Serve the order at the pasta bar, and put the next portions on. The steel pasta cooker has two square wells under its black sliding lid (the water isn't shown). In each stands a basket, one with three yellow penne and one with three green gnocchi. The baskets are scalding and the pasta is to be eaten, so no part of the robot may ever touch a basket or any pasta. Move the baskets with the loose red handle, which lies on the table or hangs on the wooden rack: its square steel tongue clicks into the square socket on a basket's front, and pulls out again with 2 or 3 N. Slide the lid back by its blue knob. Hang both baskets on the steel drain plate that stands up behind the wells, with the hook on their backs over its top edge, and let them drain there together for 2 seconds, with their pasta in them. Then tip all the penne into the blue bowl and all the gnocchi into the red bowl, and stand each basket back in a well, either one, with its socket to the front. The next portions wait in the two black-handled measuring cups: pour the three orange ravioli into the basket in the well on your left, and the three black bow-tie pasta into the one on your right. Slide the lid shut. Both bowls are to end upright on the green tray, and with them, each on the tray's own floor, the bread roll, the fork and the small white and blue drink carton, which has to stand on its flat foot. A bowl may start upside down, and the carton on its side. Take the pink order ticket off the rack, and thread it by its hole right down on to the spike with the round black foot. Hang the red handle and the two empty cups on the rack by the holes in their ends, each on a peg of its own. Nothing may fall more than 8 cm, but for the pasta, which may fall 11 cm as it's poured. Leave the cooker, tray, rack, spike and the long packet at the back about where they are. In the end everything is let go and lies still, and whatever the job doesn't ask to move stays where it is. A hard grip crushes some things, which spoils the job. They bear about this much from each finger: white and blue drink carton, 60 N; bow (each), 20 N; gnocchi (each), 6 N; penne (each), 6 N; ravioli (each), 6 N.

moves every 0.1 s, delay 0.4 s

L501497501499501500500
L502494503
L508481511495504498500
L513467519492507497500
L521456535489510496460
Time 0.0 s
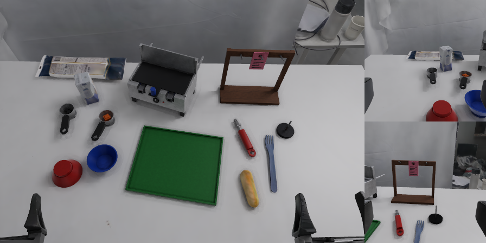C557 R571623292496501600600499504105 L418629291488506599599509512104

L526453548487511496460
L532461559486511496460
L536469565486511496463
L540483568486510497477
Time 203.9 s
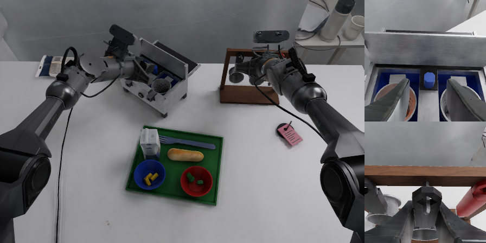C557 R557642393503566575600500497020 L477645393550557565579501438034

R501507504 L507508507
R501506503 L505504504
R501505502 L504502503
R502505502500500500514 L504501502
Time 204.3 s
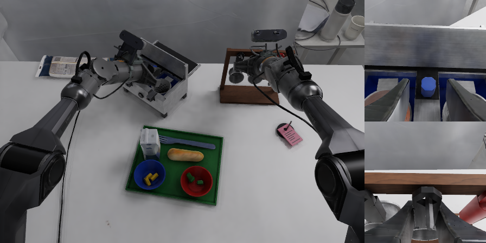C557 R556644395502566575600500497020 L480652397550558564578500438034

R502505501500500500513 L504501501
R501505501500500500510 L503501501
R501505501 L503501501
R501505501 L503501500
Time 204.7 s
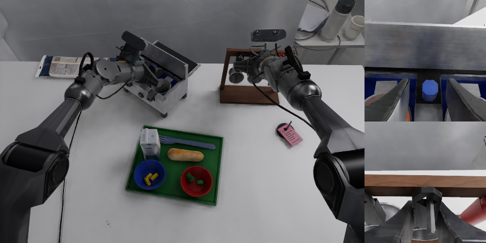C557 R556644396502566575600500497021 L481652398550558564579500438034

R502504500 L502501500
R501503500 L501501500500500500474
R500502499 L500501500500501500474
R500502499 L499501500500501500488
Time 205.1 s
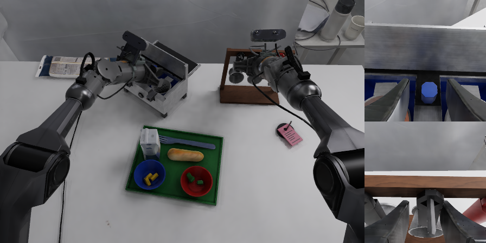C557 R556644396502566575600500497031 L482653398550558564579501438034

L501501499500501500495
L501501499499501500495
L501501499499501500495
L501500498500501499490
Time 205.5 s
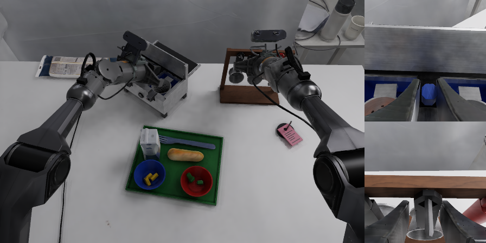C557 R557645396502566575600500497031 L481652398550557565579501439014

L500498497501502499490
L496498492
L492498486502502500490
L485499479
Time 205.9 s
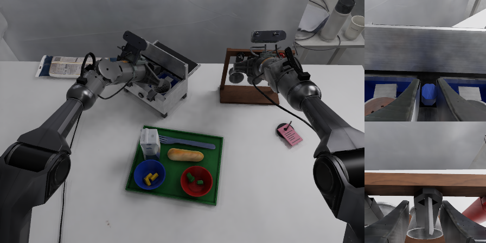C557 R557645396502566575600500497031 L482652399550557565579501438014

L480500474501501501490
L477501472500500501490
L476502471499500502490
L479502475
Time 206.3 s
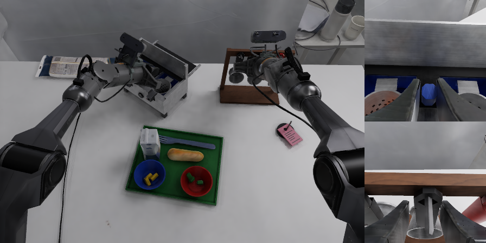C557 R557645396502566575600500497031 L479652395551556565578500438014

L482502478499500501490
L487502483
L491502487
L494501492
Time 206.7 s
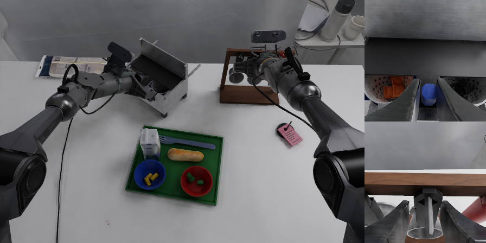C557 R557645396502566575600500497031 L472653387551557565578500438014

L495501494
L497501496
L497501496
L497501497
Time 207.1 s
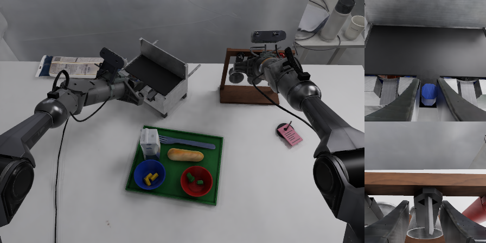C557 R557645396502566575600500497031 L469653383551556565579501438014

L497501497
L498501497
L499501498
L499501498
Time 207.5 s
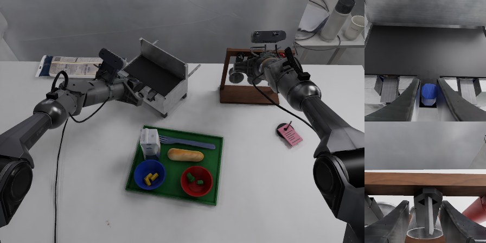C557 R557645396502566575600500497031 L469653382551557565579501438014

L499501498
L499501498
hold
hold
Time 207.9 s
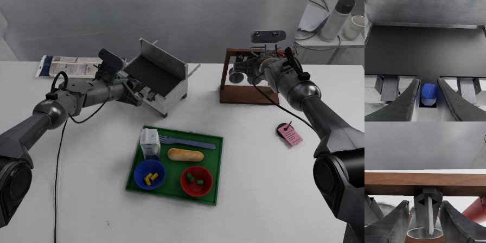C557 R557645396502566575600500497031 L469653382551557565579501438014

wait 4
R500499499 L499501499499500501490
R500498498 L499501499499499501490
R499492491 L500500499500497501490
R498485485 L501500499500496501490
R500479475 L505501497500494500490
R503476467500499500500 L507500497500493500490
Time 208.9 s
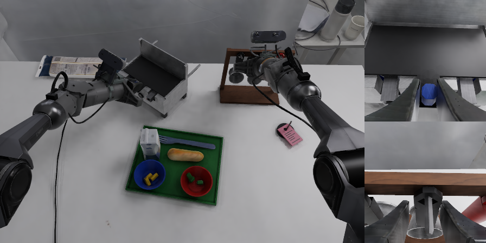C557 R557646395502567575600500497031 L469653382550557565579501439013

R511480454 L509500496500491499490
R518485446499498500500 L512500496499490498490
R525490438499500500500 L515501496500490499490
R532494434 L518500495500490498490
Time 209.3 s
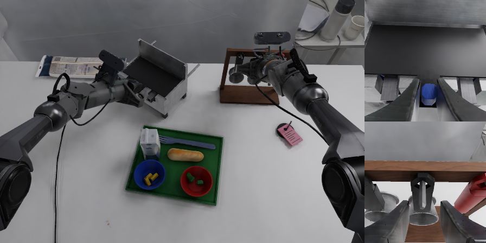C557 R558641388503567574600500496031 L469653381547557567582501443014

R534495432500503500500 L521499494500491498490
R534496432501503500500 L524499493501492497490
R534495432503505500500 L525499493501493496490
R534496432505506500500 L526499492501494497490
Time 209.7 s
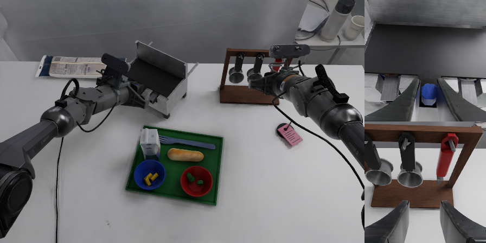C557 R566637367502569573600500497031 L471653380538557572588502452014

R533497432507508500500 L527499492501496497490
R533497433508510499500 L528500491500497497490
R528498442508510499500 L527500491
R523499452508509499500 L528501491499500498490
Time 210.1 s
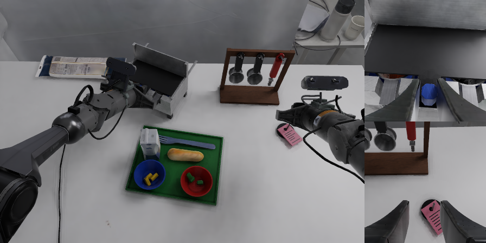C557 R578635343506567574600500492031 L473652379530556577593502462014

R515499470506506499500 L527501491
R509499483504504499500 L526501492498503499490
R504498493503502500500 L525501493499504499490
R502498498 L524501493499505499490
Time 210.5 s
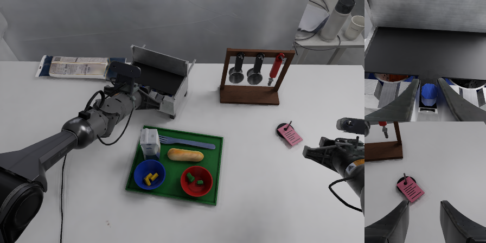C557 R588635322516560578598500480031 L474652378524555580595503469014

L524501494499506498516
L524501494499506498516
L522501495500506498512
L516500497499504498500
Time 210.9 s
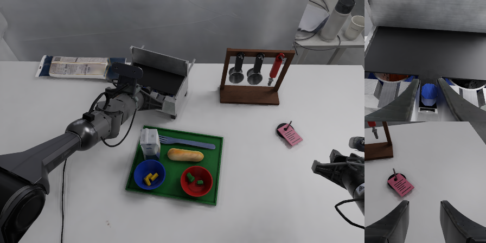C557 R590634318518557580597501477031 L475652377522556580596502472014

L514500497499503498500
L513500496499503498500
L512500496499503498500
L512501496500503498500
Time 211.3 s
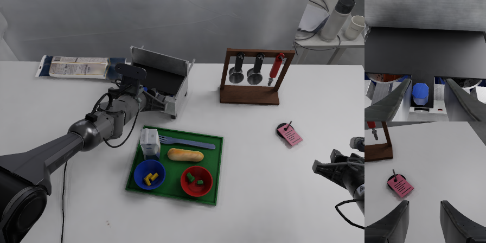C557 R591634318518557580597501477031 L477653377523556580595503470030

L512500496500503498500
L512500496500503498500
L511501496499504498500
L511501496499504499500
